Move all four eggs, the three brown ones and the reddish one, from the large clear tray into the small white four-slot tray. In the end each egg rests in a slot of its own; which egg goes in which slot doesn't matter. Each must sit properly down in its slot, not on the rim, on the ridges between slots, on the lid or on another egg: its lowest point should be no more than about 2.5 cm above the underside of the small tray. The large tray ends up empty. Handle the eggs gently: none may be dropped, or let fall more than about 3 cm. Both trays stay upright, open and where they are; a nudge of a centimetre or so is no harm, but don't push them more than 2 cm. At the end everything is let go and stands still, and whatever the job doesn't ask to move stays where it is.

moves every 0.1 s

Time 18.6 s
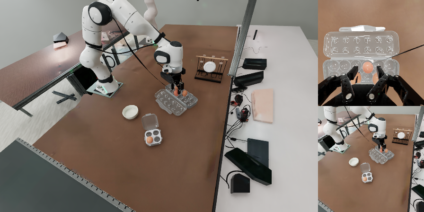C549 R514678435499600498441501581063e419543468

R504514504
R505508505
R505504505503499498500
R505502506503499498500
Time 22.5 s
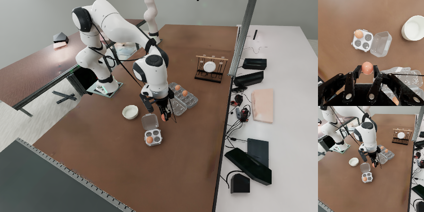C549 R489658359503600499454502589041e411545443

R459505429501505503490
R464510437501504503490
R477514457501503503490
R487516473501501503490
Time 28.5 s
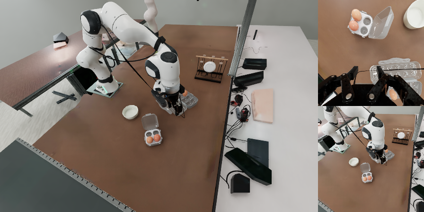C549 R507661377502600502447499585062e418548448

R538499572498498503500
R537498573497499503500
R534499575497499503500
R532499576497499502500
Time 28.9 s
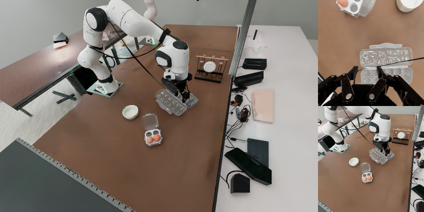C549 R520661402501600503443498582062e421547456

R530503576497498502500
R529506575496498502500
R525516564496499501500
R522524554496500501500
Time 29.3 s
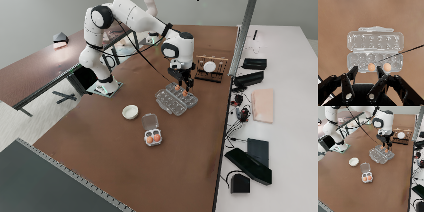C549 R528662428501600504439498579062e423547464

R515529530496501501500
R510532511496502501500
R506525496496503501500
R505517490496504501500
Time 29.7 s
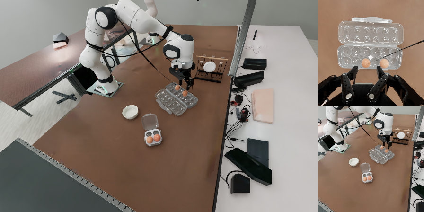C549 R530669435500600503438498578062e425549467

R505510490496504501500
R505506491496504500500
R506505491496503500500
R505505491497503500500
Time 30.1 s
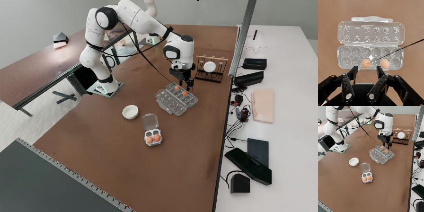C549 R530669435501600502439499579062e425550467

R504505492497503501500
R504504493497502501500
R504503494
R505501497
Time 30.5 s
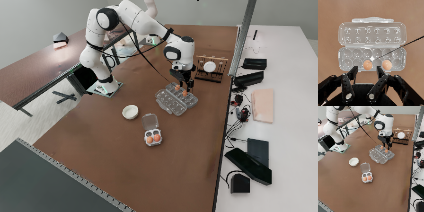C549 R531671433500600500440500580062e426551467

R504499499
R502499501
hold
R498499501
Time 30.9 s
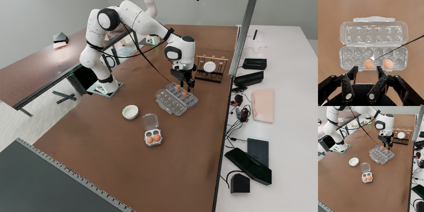C549 R532671433500600499440501580062e427552468

R498499500
R497499500
R498500500
R498500501
R498500501
R498500501
R498500501
R499509503
R501518505
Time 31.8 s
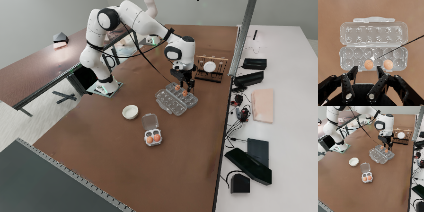C549 R532671433500600499440501580062e427552468

R502525505
R504529505
R507525504
R509520504501500497500
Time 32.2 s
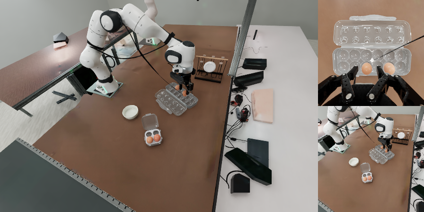C549 R530678433497600499440499580062e429555468

R510513503501500497500
R510507504502501496500
R511503504502501496500
R510502504502501496500
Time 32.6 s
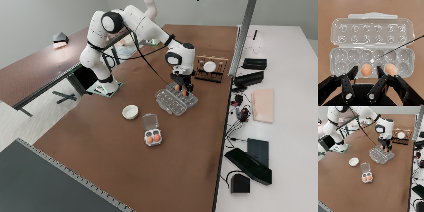C549 R530681433497600498440499580062e430556468

R510502504502500496460
R509503503502500496460
R507503503502500497460
R504503501501500498460
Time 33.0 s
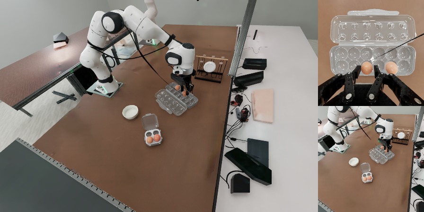C549 R532681434499600499441500580042e430556468

R503502500501500499460
R502502501501500499461
R502502501501500499461
R502502501501499499461
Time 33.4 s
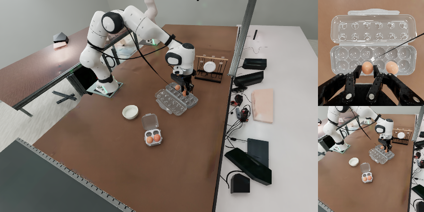C549 R532681434499600499441500581040e430556468

R502502501
R501502501
R501502501
R501502501
R501502501
R501502501
R501502501
R501498501
R501494501
R501483501
R501473501
R501457501
R498444501
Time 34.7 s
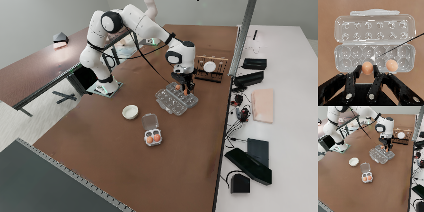C549 R534676434502600500441501581040e429554468

R490431496
R483423489500497503490
R469427468499494503490
R459434452499490504490
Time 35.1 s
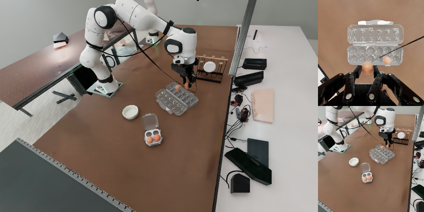C549 R534657430503600500439502579040e423548466

R448453436499487504490
R441469428499486504490
R436484426500485504490
R434493429500484504490
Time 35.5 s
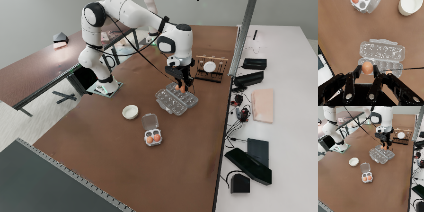C549 R523648407503600500429502571040e417543460

R432496433500484504490
R432495436500483503490
R430494439500483503490
R429493440499483502490
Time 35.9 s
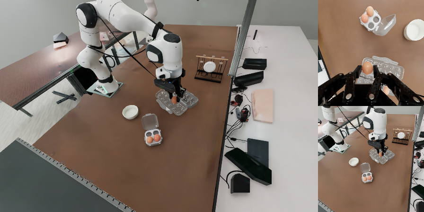C549 R506648385501600501420501559040e412541452

R427493443499483502490
R426493445499483501490
R425495447499483501490
R424498449499483501490
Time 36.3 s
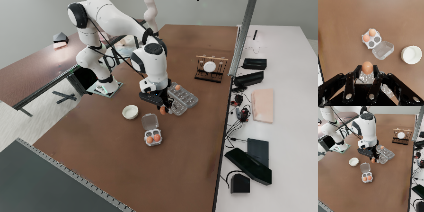C549 R487648365501600501411501546040e407539446

R426508452499484501490
R429518454499485501490
R443531466499487501490
R457540477499490501490
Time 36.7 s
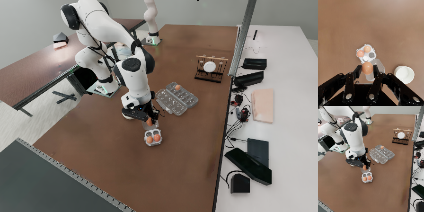C549 R469654350501600500406501535040e403540441

R475539490500493501490
R488534498500495501490
R496521502500497500490
R499509503
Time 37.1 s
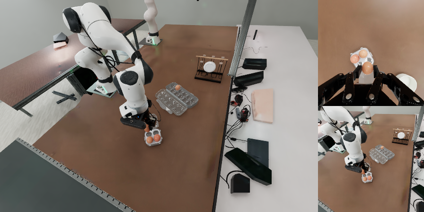C549 R465664347500600500405500531040e405542438

R498501503
R497497503
R496496503
R496496503
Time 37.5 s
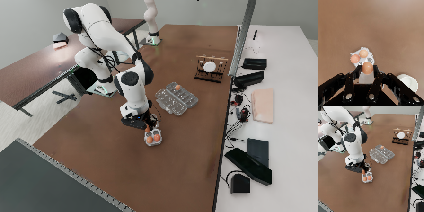C549 R465665347500600500405500530040e405543437

R496497504
R496497504
R496497503
R497498502
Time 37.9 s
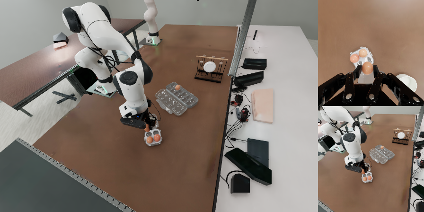C549 R464664348501600500405500530040e404542438

R498499501
hold
hold
hold
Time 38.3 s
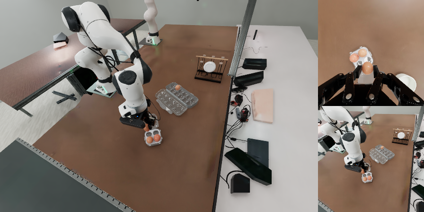C549 R464664348501600500405501530040e404541438

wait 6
R501510498
R500519498
R500526498
R500530498
R501528498
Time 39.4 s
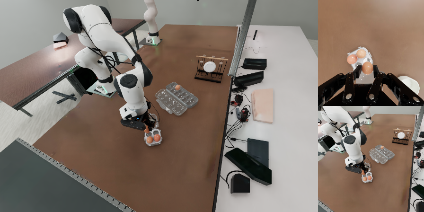C549 R463669348500600500405500530040e405543437

R502525498
R503519498
R503515499
R504511499
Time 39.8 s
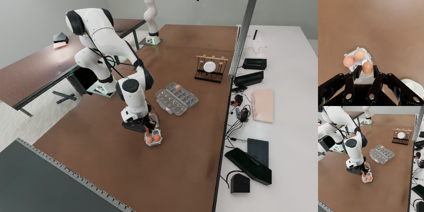C549 R463674348500600499405500530040e407545436

R504509500
R504507500
R504506500
R504505500501500500514
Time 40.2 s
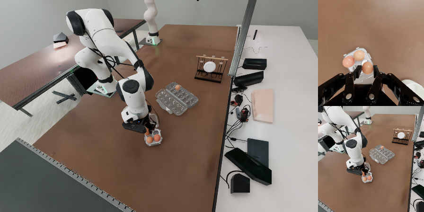C549 R463675348500600499405500530040e408546436

R504506500501500500514
R504505500501500500514
R503504498501500499508
R502502497
